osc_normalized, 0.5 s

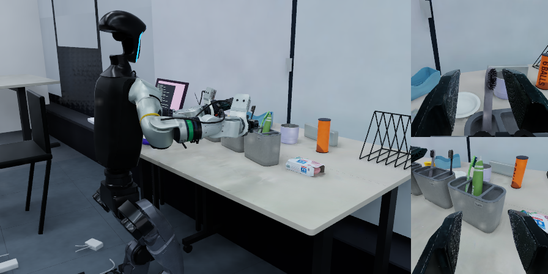R 276 -286 174, 88 46 -15, 46 -89 -2, 44. L 473 40 171, 96 -19 19, -20 -98 1, 40. Camera -510 -1138 450, 56 78 -27, 81 -59 -1

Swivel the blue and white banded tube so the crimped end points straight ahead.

[0.000, 0.000, 0.000, 0.000, 0.000, 0.000, -0.10, -0.155, 0.030, 0.043, 0.006, -0.001, -0.001, 0.01]
